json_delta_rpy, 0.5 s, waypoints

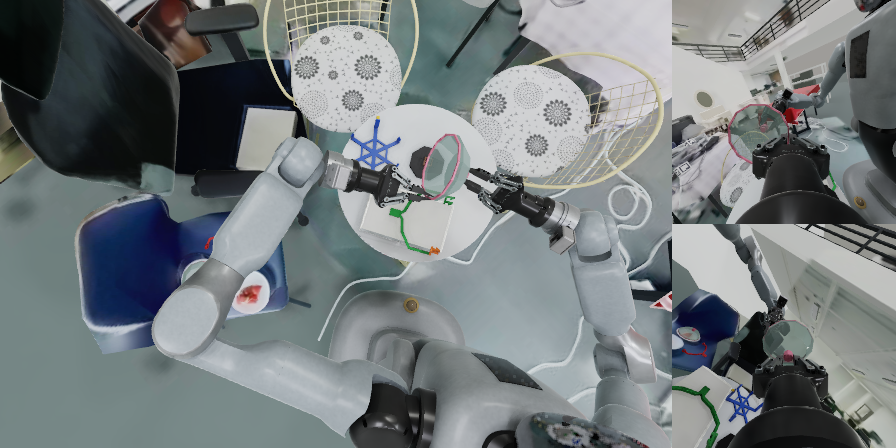R 475 97 368, 27 96 2, 66 -19 73, 23. L 411 160 362, 1 -96 -27, -95 8 -31, 6. Camera 221 327 1141, 12 2 -99, 20 -98 0

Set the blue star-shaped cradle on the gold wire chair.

{"right": {"position": {"x": -3.0, "y": 2.1, "z": -2.1}, "rotation": {"roll": -0.2, "pitch": 0.1, "yaw": 0.4}, "grip": 0.00}, "left": {"position": {"x": 6.3, "y": 51.2, "z": -1.2}, "rotation": {"roll": 1.5, "pitch": 1.6, "yaw": 1.6}, "grip": 0.21}}
